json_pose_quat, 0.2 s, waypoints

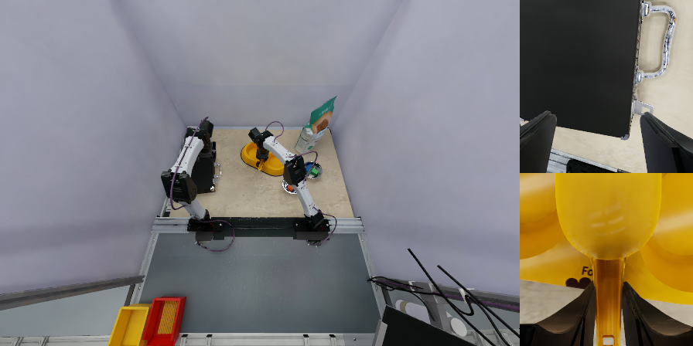R 411 -25 70, 28 -9 -96, -26 -97 2, 20. L 339 313 186, 29 29 -91, 13 -96 -26, 67. Camera -175 -3 959, 48 0 -88, 0 -100 0
{"right": {"position": [0.411, -0.025, 0.070], "rotation": [0.029, 0.981, -0.127, 0.146], "gripper": 0.020}, "left": {"position": [0.339, 0.313, 0.186], "rotation": [0.140, -0.977, -0.044, -0.153], "gripper": 0.067}}

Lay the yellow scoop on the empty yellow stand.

{"right": {"position": [0.422, -0.030, 0.070], "rotation": [0.027, 0.977, -0.136, 0.163], "gripper": 0.000}, "left": {"rotation": [0.141, -0.977, -0.045, -0.153], "gripper": 0.066}}
